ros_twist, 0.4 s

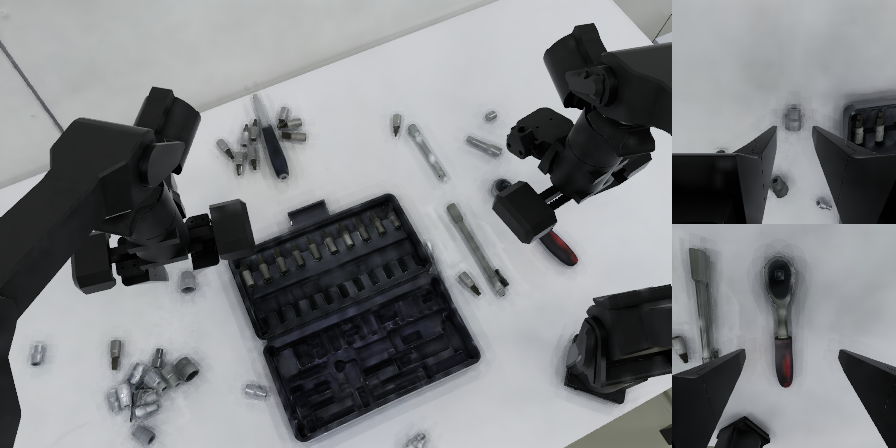R 181 -358 45, -3 0 -100, 14 -99 0, 86. L 302 83 47, -1 1 -100, -18 -98 -1, 31. Camera -5 26 703, 39 -18 -90, -43 -90 0

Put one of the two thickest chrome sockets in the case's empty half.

right_twist: {linear: {x: 0.000, y: 0.000, z: 0.000}, angular: {x: 0.00, y: 0.00, z: 0.00}}
right_gripper: {position: 0.086}
left_twist: {linear: {x: 0.000, y: 0.000, z: -0.015}, angular: {x: 0.00, y: 0.00, z: 0.00}}
left_gripper: {position: 0.032}
